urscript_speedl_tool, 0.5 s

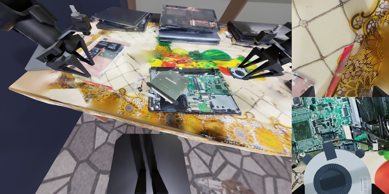R 385 226 245, -33 94 8, 25 1 97, 60. L -192 189 220, 35 94 3, 12 -1 -99, 57. Base. Camera 295, 0 87 50, 100 0 0

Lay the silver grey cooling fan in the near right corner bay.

speedl(in_tool([0.037, -0.145, 0.022, 0.07, 0.01, -0.19]), a=5) # right
rq_move(131) # right
speedl(in_tool([0.000, 0.000, 0.000, 0.00, 0.00, 0.00]), a=5) # left
rq_move(106) # left
set_base([0.000, 0.000, 0.000])
